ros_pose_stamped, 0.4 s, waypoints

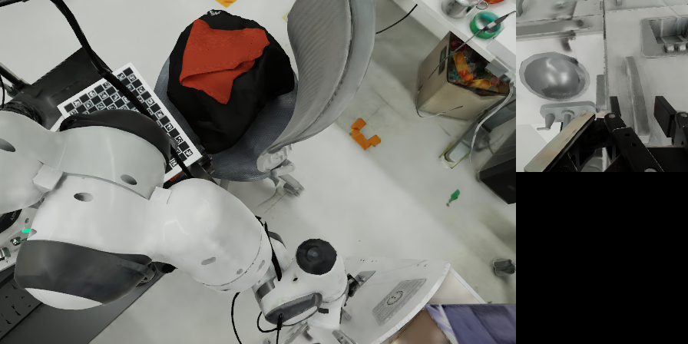R 619 372 50, 46 -3 -89, 8 100 1, 40. Camera 392 309 950, -18 16 -97, 66 75 0
pose: {position: {x: 0.6190, y: 0.3724, z: 0.0504}, orientation: {x: 0.039, y: 0.970, z: -0.007, w: 0.239}}
gripper: {position: 0.0396}

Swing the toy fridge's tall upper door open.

pose: {position: {x: 0.6355, y: 0.3766, z: 0.0300}, orientation: {x: 0.042, y: 0.969, z: -0.013, w: 0.241}}
gripper: {position: 0.0400}
